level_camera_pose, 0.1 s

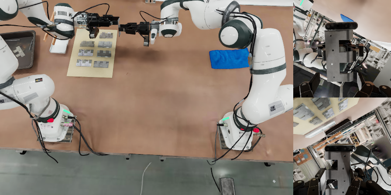R -141 855 795, -100 0 3, -3 -49 -87, 51. L -152 817 813, 100 -1 -2, 2 47 88, 76. Camera 1067, 2 93 37, 100 -2 0
R465714449400500503497451413051 L462704453600499498502547588076

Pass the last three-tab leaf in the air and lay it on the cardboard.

R465714449400500503497451413032 L462705453600500498502548588076
